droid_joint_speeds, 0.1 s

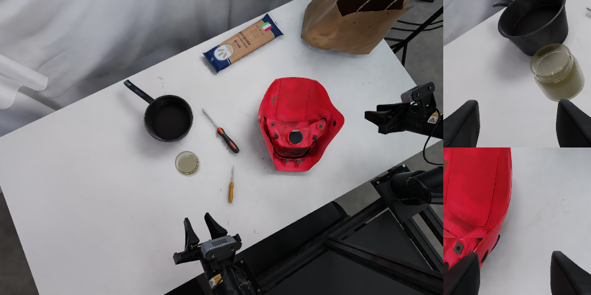R joints -7 50 -29 27 39 -17, 234 -267 193, 64 20 -74, -2 -96 -28, 42. L joints -11 27 -14 17 18 12, 216 290 215, 90 -3 -43, -26 -85 -46, 48. Camera 233 214 896, 17 -9 -98, -49 -87 0

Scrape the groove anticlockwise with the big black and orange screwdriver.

[-0.11, 0.91, -0.58, 0.35, 0.41, -0.24, 0.58, -0.08, 0.43, -0.22, -0.06, -0.02, 0.64, 0.52]
